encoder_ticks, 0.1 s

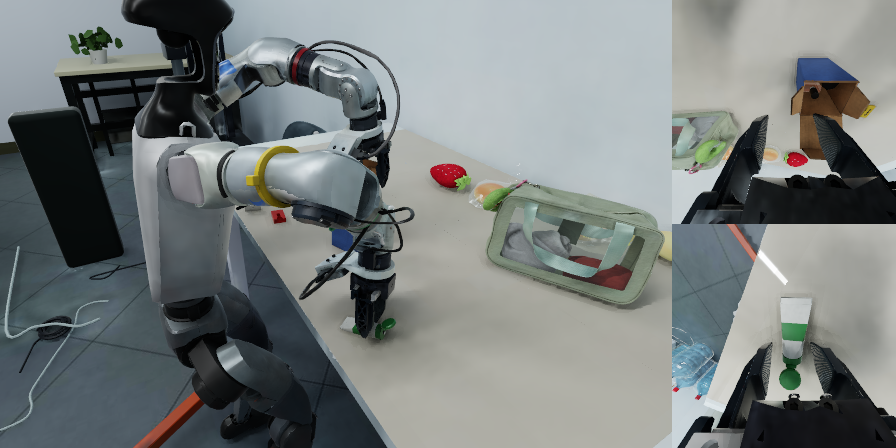R joints -99 -85 121 -24 1 8 59, 200 -237 22, -9 -12 -99, 80 58 -15, 43. L joints -128 23 -106 25 -28 -9 -71, 313 -37 173, 17 2 -99, -38 92 -4, 50. Camera -60 -638 483, 38 77 -50, 90 -45 0
919,1082,3425,1772,2057,2140,2724,43,586,2315,838,2329,1725,1945,1238,50

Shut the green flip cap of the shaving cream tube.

919,1080,3427,1768,2049,2149,2720,39,586,2315,838,2329,1725,1945,1238,50
